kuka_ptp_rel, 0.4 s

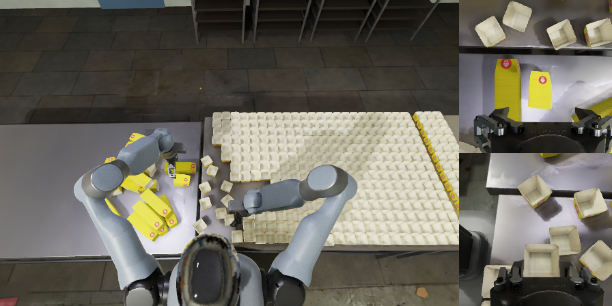R joints -120 -62 59 122 78 -17 -7, 308 -52 91, -1 34 -94, 100 3 0, 54. L joints 120 64 -62 -76 -55 22 57, 558 233 171, 0 1 -100, -100 -1 0, 103. Camera -5 -44 1328, 50 -1 -87, -2 -100 0

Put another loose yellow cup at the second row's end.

R: PTP_REL {A1 -0.96, A2 1.97, A3 -2.78, A4 0.11, A5 -3.10, A6 2.00, A7 0.69}
R: GRIP(51.3)
L: GRIP(102.8)
